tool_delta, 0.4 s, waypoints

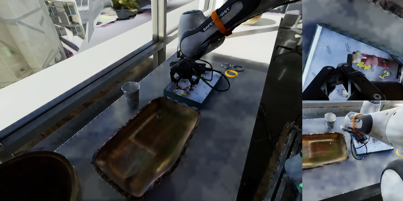R 144 493 652, 1 100 -2, -97 2 23, 61. Camera 574, -3 66 75, 100 4 0

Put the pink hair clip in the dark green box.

R484506517498498517460
